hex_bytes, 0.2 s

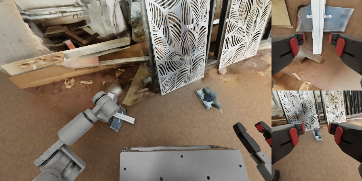R 632 623 30, -4 38 93, 100 0 4, 106. L -171 918 147, -5 100 1, -39 -1 -92, 106. Camera 941, 2 94 35, 100 -2 0

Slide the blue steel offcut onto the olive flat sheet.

8008008008008008000007E080E809800800800004
